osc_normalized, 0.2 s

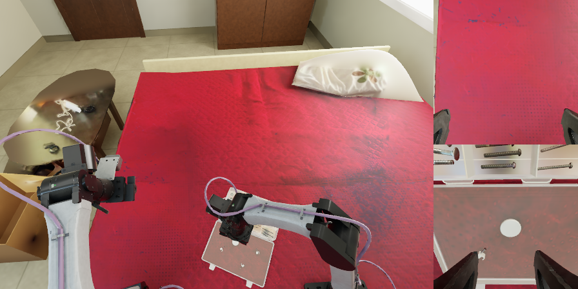R 194 0 73, 1 2 -100, -43 -90 -2, 44. L 273 353 317, 46 -1 -89, 0 -100 1, 90. Camera -67 56 907, 64 -1 -76, -6 -100 -3

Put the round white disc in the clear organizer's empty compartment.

[-0.002, 0.002, -0.019, 0.005, -0.002, -0.003, 0.03, 0.000, 0.000, 0.000, 0.000, 0.000, 0.000, -1.00]
